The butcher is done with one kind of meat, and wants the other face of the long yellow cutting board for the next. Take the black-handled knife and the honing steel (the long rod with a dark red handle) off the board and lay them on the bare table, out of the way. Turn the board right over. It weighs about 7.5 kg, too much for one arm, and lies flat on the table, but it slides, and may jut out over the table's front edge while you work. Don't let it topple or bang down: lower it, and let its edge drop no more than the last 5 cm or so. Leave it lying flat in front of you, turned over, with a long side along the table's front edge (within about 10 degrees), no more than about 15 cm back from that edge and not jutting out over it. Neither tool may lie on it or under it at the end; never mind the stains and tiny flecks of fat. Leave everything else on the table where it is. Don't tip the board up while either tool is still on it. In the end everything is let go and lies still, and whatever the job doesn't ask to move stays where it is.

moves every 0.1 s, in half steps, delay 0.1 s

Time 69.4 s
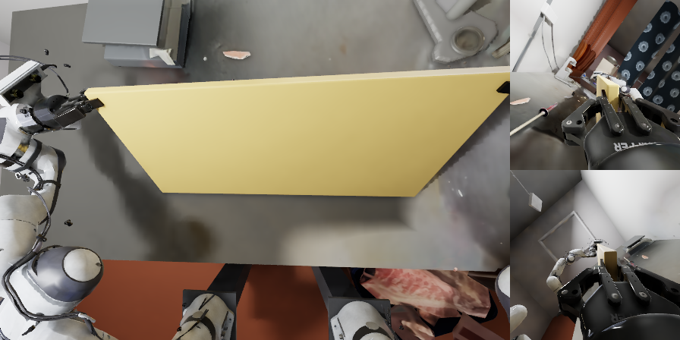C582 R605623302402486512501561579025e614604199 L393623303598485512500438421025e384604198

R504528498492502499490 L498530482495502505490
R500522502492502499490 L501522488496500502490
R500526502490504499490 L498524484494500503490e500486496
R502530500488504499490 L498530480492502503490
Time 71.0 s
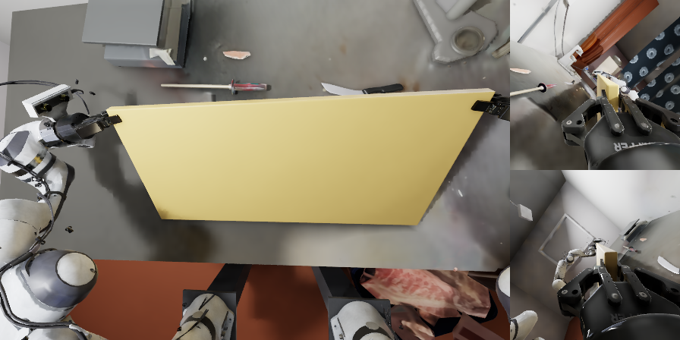C582 R605639298401490513501577564025e614604199 L394639298598489515501423436025e384601197

R504530498490500499490 L498530482494504503490
R506532497490500499490 L496530482494504503490
R505532495492500499490 L496530482494504503490
R505530495492500499490 L496530482494504503490
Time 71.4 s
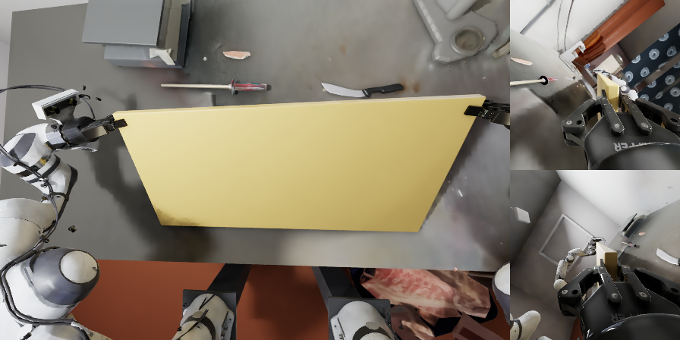C582 R605644297401492513501581559025e614606199 L394644297599491514501419441025e384602198

R507530495490500499490 L494530483492504503490
R507532495490500499490 L494530481492504503490
R505530495490500499490 L494528481492504503490
R505530495490500499490 L494528481494504503490
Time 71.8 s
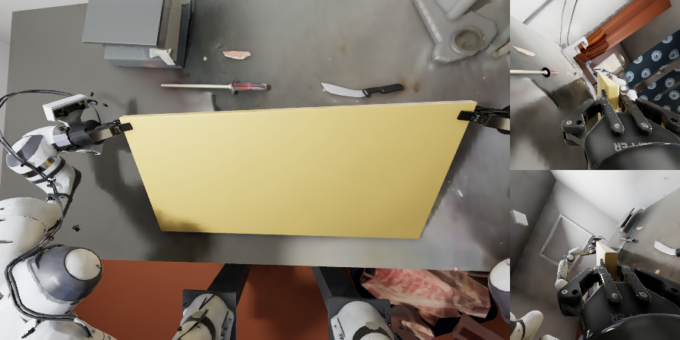C582 R605650295401493512501584554025e615608199 L394650295599493514502415447025e384604198

R505530495490500499490 L494530483494504501490
R505532495490500499490 L496530482492504501490
R505532495490500499490 L496530482492504503490
R505530495490500499490 L496528480492504503490
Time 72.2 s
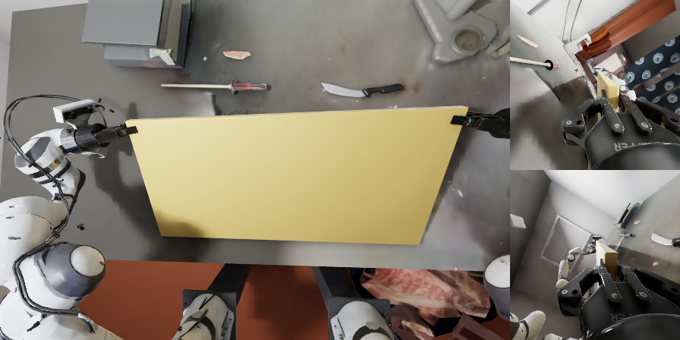C582 R605656294401495512501588548025e615610200 L394656294599494513501412453025e384606199

R503530496490500499490 L496526480492504503490
R501528496490500499490 L498526482494504501490
R503526496492500499490 L498524482496504500490
R504520498 L498516484496504500490
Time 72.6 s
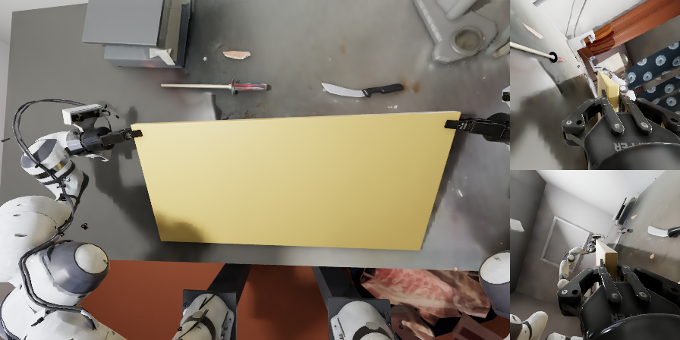C582 R606662292401497511502591542025e615613200 L394662293599496513502409458025e384608199

R502516500496500500490 L498514484
R502514500494500501490 L498512484498504502490
R502516498494500501490 L498514484498504502490
R501514496 L498514484498506500490
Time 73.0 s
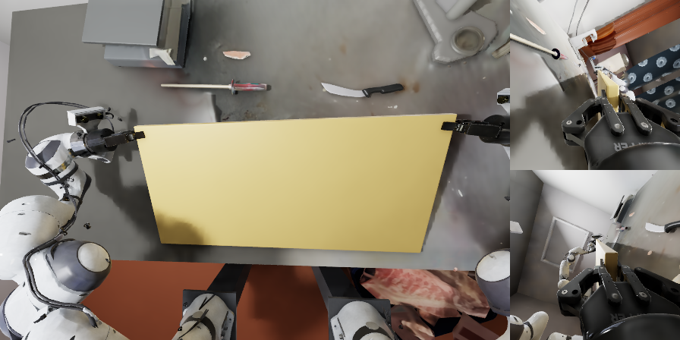C582 R606665292401497511502592540025e615615200 L394665292599497513502408461025e384609199

R504514498496498500490 L498512486498504500490
R502508500 L496506486
L496500486
R504498500 L496496486
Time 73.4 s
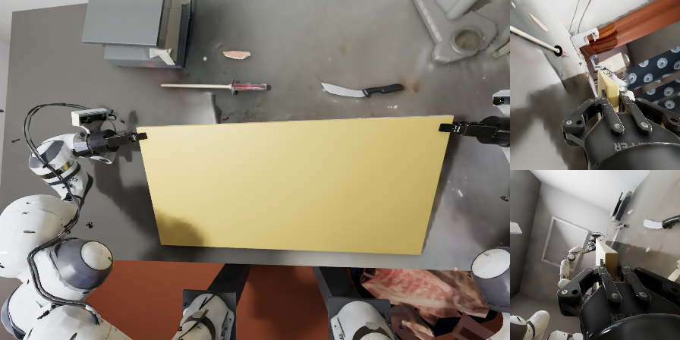C582 R606666292400498510502592538025e615617200 L394666292599497513502407463025e384611200

R504498500 L498496486
R500500500 L500500500500500500490
R500500500500500500490 L500500500
hold
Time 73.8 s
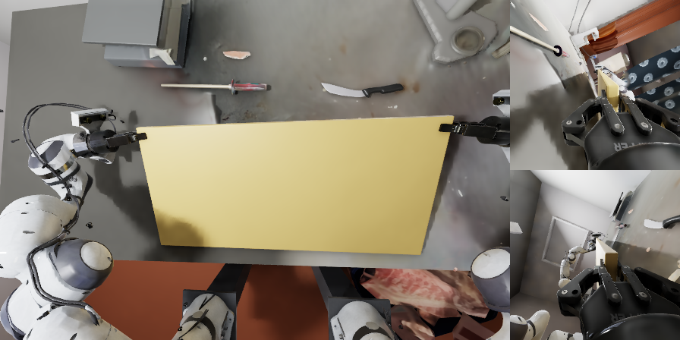C582 R606667292400498510502592538025e615617200 L395667292599497513502407463025e384610200

hold
hold
hold
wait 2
R496498502496500500519 L502498500498500500519
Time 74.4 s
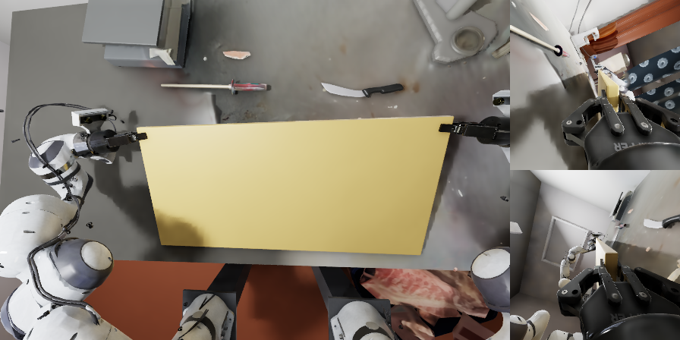C582 R606666292400498509502592538025e615617200 L395666292599497513502407463025e384610200

R492500503492500501519 L508498501494500499519
R489500505490502501535 L512500502492502499535
R487502506494502501528 L517502504494502501527
R489502505496502500523 L514502502498502500523
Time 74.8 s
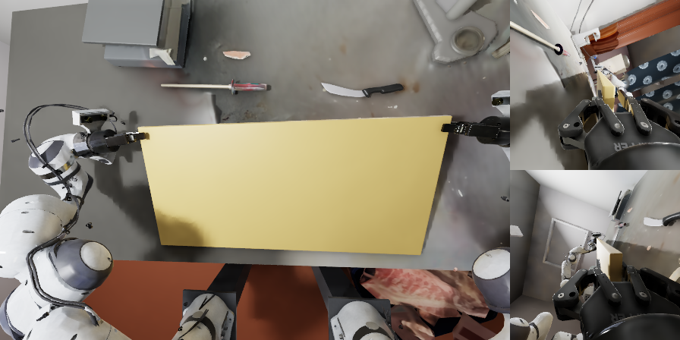C582 R605666292401498510502594534050e615616200 L395666292599498513502406467049e384609200

R492502503498500500513 L510500501500502500514
R496502502 L506500499500502500506
L504502500
L504502500
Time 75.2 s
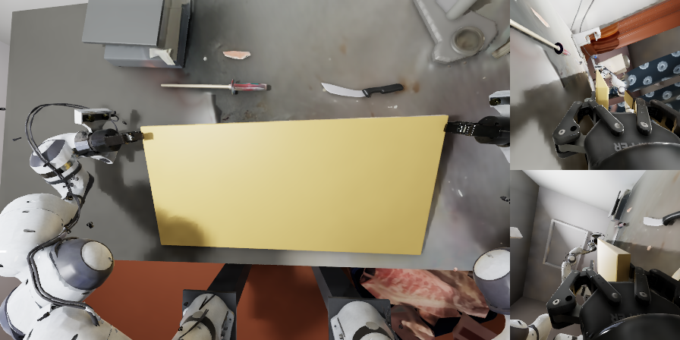C582 R604666292401498510502594533064e614615201 L396666293599498513502405467064e385609200

L504502500
L504502500
L504502500
L504502500
L504502500
R492504503 L510504501
R491508505498500498500 L512508502498500502500
R489514509495502495500 L515516506497498506500
R491518509495504491500 L513520506495498509500
R491522511494506487500 L515522506496500513500
R493524511494506485500 L513526508494500517500e517478506
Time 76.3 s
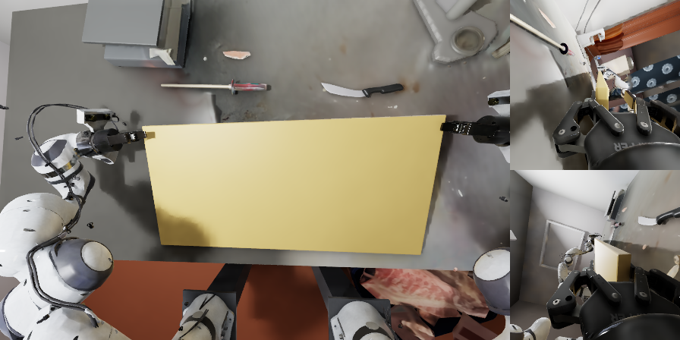C582 R604670294401505512508595530064e613612201 L397669294599502515506405470064e386607201

R491526511494506485500 L515530508493498521500
R493522509494504485500 L511524507494496515500
R493526511494506485500 L511528507494496515500e519474506
R493528509494506483500 L515532508493498521500
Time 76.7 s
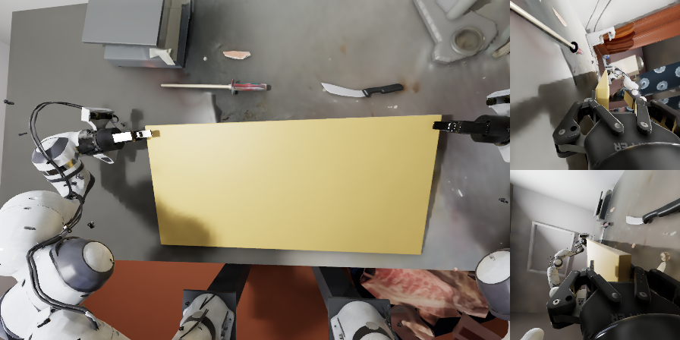C582 R603676296403517515520595525064e610606202 L398675296597516518520405476064e389603202

R493522507494506485500 L515524504494500517500
R493524507494504483500 L513526504494498515500
R495524507494504485500 L511528505494498517500
R495524507494504485500 L510526503494500517500
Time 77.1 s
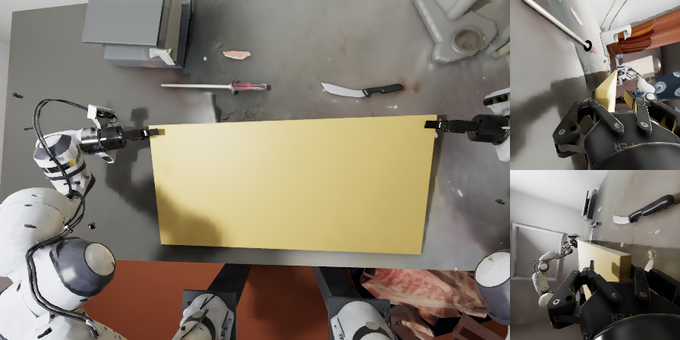C582 R602681297406528518531593520064e606602204 L399680298594528520531407481064e393599203

R495524507494504485500 L508526501494500515500
R495524505494502485500 L508526501494500515500
R497522504494502485500 L508526501494500517500
R499524504494502483500 L508526501494500517500
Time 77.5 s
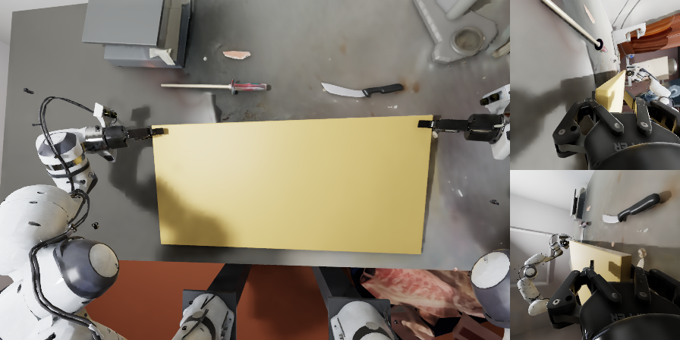C582 R602686299410538519541590516064e603599205 L399686299590538520541410485064e397596204

R499524504494502483500 L510526499494500517500
R499522504494502485500 L508524499494502515500
R500512502497502490500 L508514497495504511500
R500510500497502492500 L506512497497504508500
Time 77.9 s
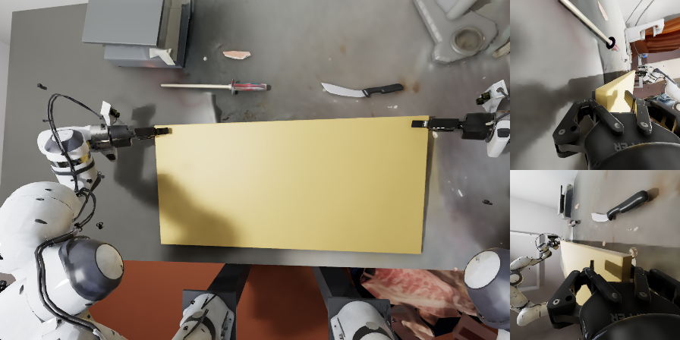C582 R602691300414548518550586512064e599597206 L400690300586548520550414489064e400594205

R500510500497502492500 L506512497497502506500
R498514502495500491500 L506516497495502509500
R498512500495500493500 L506514497495502507500
R500510500496500497500 L503512496497504504500
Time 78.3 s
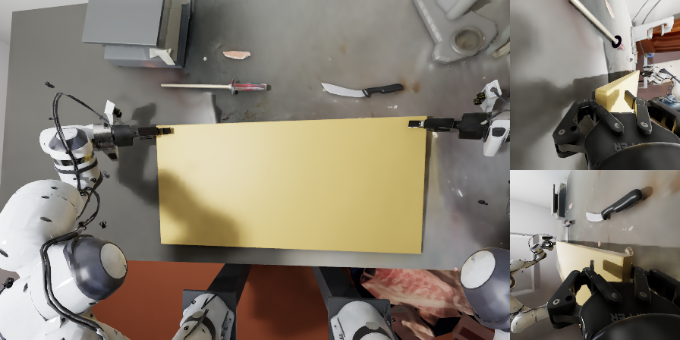C582 R602694300416552518554584509064e598597207 L400693301584551519554416492064e401594206

R502506500 L503510496
R502506500 L503508496496504502500
R502504500498498498500 L503506496
L503504496
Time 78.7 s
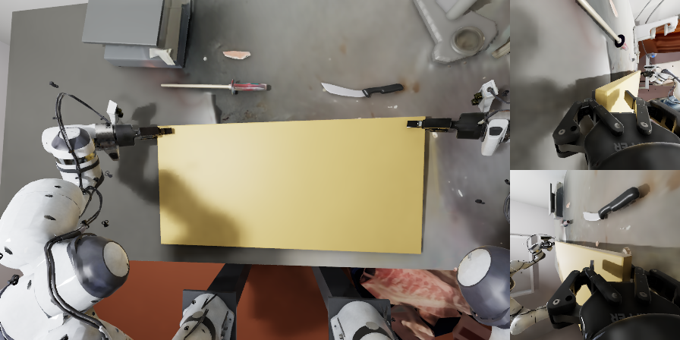C582 R602696300417552518554584508064e598598207 L400695301583552519554416493064e402595206

L501502496
L501500496
L501500496
L501500496
L501500496
L501500496
L501500496
L501500496
L501500496
L501500496
L501500496
R506498499 L497500494
R510500499 L493502495
R514502500 L490502499
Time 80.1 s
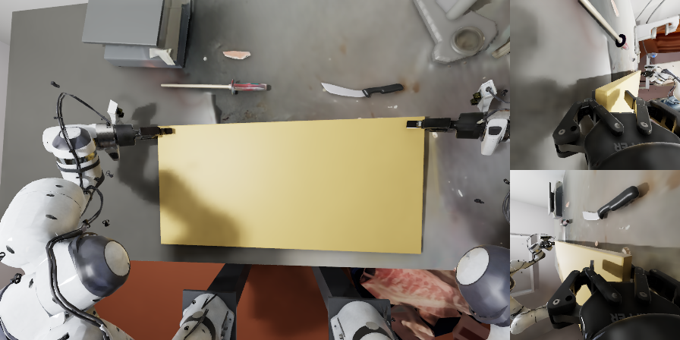C582 R602696300416552517554584508064e598599207 L400695301583552518554416493064e402596207

R518502500 L484502502
R522502499 L480502502
R526502499 L478502501
R528500499 L477504497
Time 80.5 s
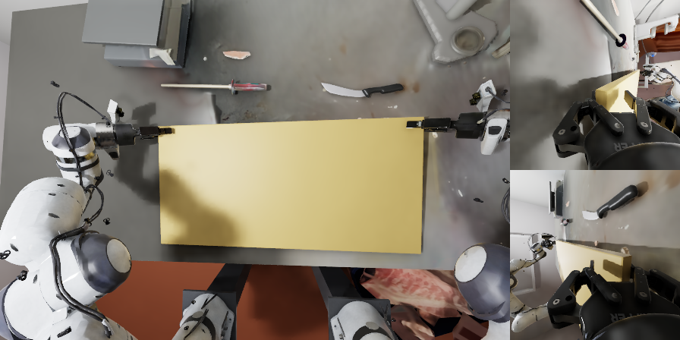C582 R602697300416551516553584507064e599601207 L399696301584552517553416494064e401598207

R530500498 L477504495
R534496500 L475500497
R532498498 L475500495
R534494498 L471496496502504504500e488508498
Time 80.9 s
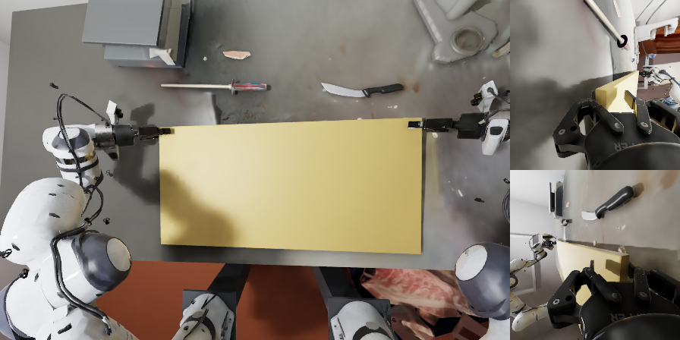C582 R605698300416552516554584508064e600602207 L398697301584550519552415496064e400599207

R528492499 L463490493505508507500e485508496
R532484500 L461482495503506506500
R542484499e509502495 L476490499
R553482502503500492500e513506494 L486494502
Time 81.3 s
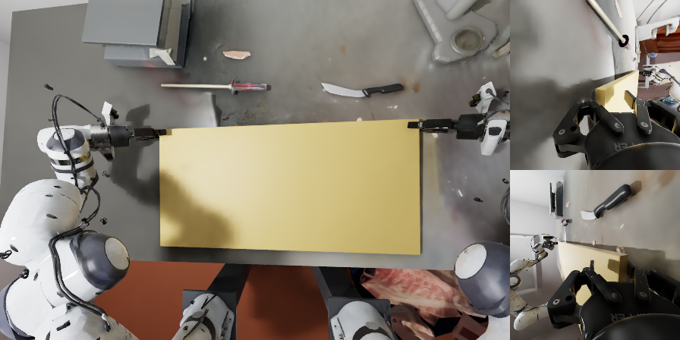C582 R604700300415551516552585507064e601604207 L394698300584552518553416495064e398601206

R549478502501500494500 L482484502
R542484499 L466476500502504504500
R554482499 L454474500e477512491
R553494489497502492500 L443428493508508501500e474492483
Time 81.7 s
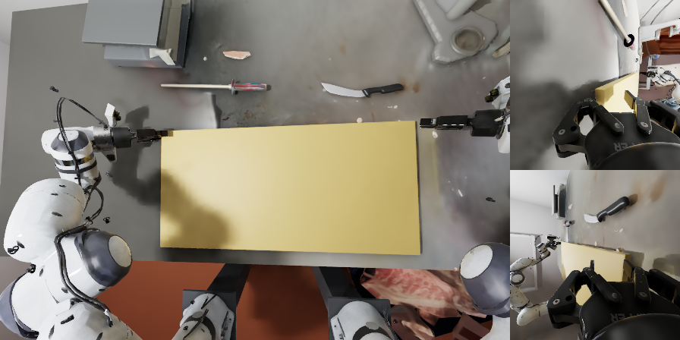C582 R613690301415550517552585508063e604604206 L393701300583552518554416497064e398602207

R543490487497502494500 L432406486506506501500e473476477
R537456475499500492512 L430366470506506501511e478440466
R528474478499500492512 L428366469509516507511e476444469
R522470469499502492510 L428370455501508508509
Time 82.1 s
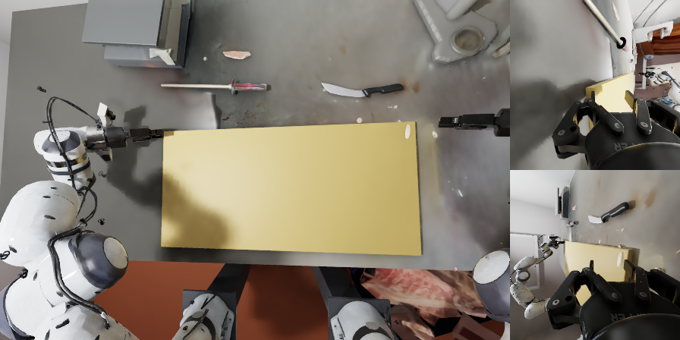C582 R618679297415550517552585508075e606599203 L383677297585550517552415492075e397597204

R522464465499502492508 L483470462499500506508
R531432454499502492508 L502472468499500506508
R531440460499500492510 L473438465501500510512
R523474471497500494500 L469452460499502506500
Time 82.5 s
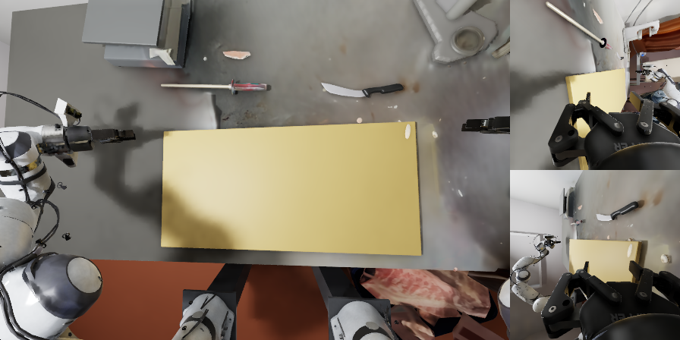C582 R621662290415551517553585509084e605588199 L381662290584551518553415492084e396585198

R517514488497502494500 L486512482
R516522500499502494500 L492532497499502506500
R514526502499502494500 L488526501499500508500
R515528504499502494500 L486524500499500508500
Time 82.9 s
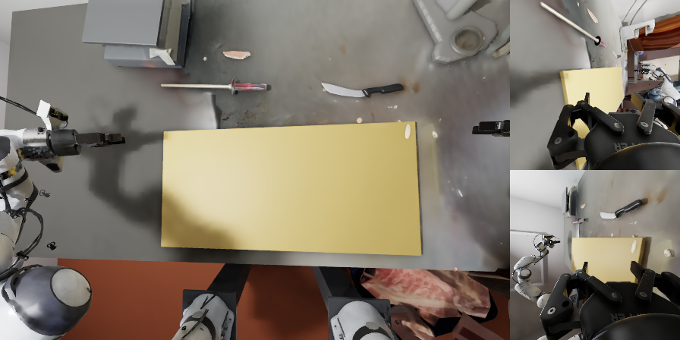C582 R621660289415550516552585509087e604584197 L381660289585550517551415493087e396580195

R500500500500500500500 L500500500500500500500
R500500500 L500500500
R508510499
R516532500499502494500 L490514499
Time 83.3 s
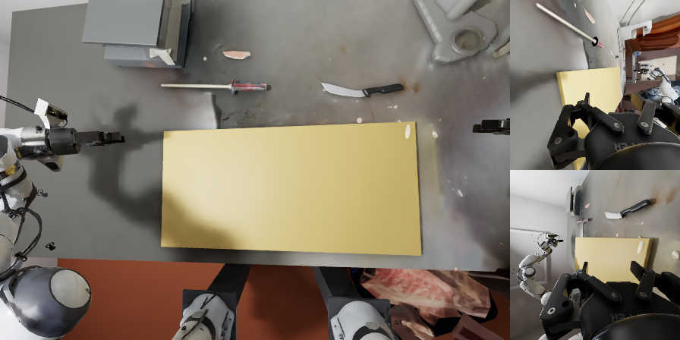C582 R619657289414548515549586510087e604584197 L382658289586548517550414492087e396580195

R514534500499502494500 L492516499
R514528502499502494500 L492516499
R516524502499502492500 L494510499
R510518501 L496506500
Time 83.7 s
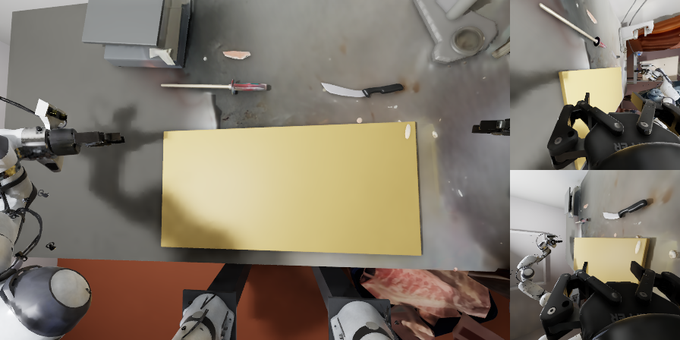C582 R620659289414549516551586509087e604585197 L381659289585549517551414493087e396580195

R506512501
R502506500
R502504500
hold
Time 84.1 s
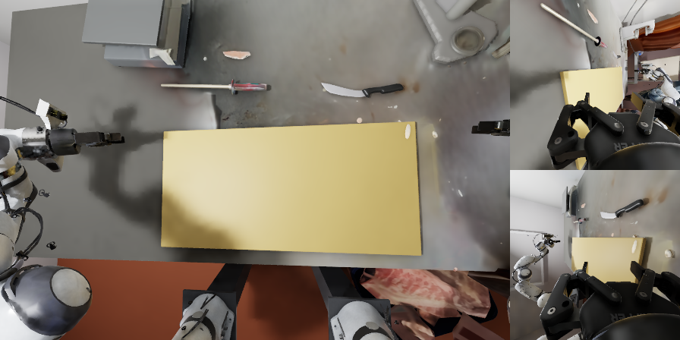C582 R621660289415550516552585509087e604585197 L381660289585550517551415493087e396581196

hold
hold
hold
hold
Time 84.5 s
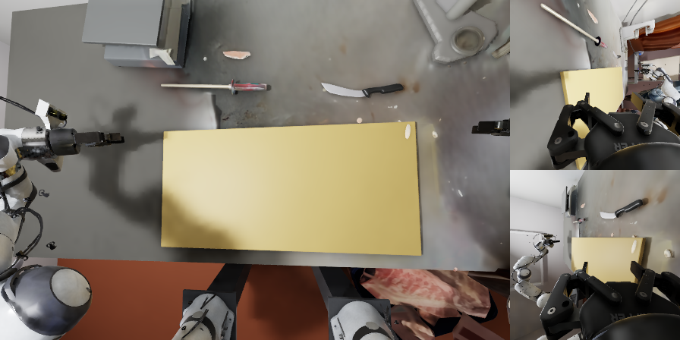C582 R621661289415551515552585509087e604585197 L381660289585550517552415493087e396581195

hold
hold
hold
hold
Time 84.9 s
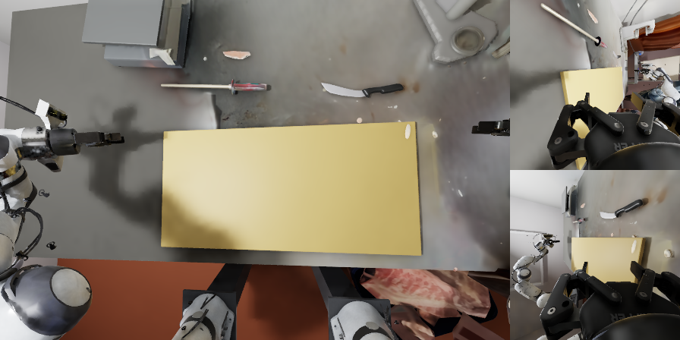C582 R621661289415551515552585509087e604585197 L381660289585550517552415493087e396581196

hold
hold
hold
hold
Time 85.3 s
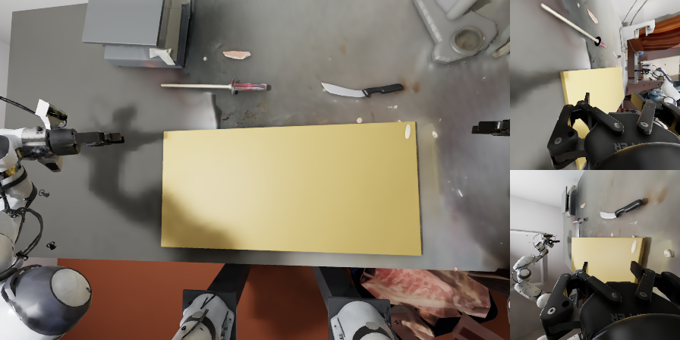C582 R621661289415551516552585509087e604585197 L381660289585550517552415493087e396581196

done
